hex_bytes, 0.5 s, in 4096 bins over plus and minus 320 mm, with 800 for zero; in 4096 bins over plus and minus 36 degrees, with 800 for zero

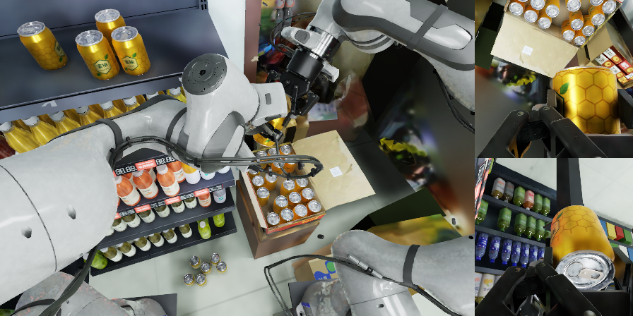R 97 492 450, -47 73 -50, 73 0 -69, 63. L 75 524 428, 36 85 39, -73 0 68, 64. Camera 410, 0 84 55, 100 0 0

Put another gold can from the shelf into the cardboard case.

8527F97EB800800800BEA8338037A8800800800011
